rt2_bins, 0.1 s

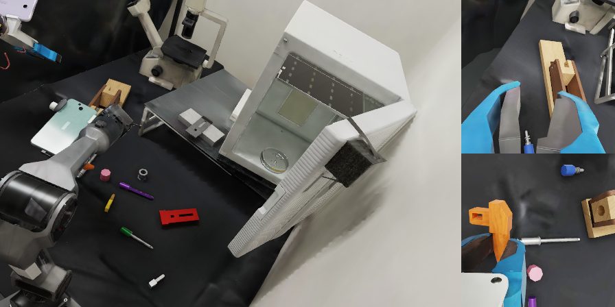R 266 -58 117, 13 49 -86, 92 26 28, 21. L 411 225 234, 78 9 -62, 34 -89 31, 37. Camera -174 -509 867, 74 13 -66, 47 -80 37

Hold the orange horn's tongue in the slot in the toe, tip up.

0 136 133 135 135 121 131 245 123 121 126 125 131 119 189
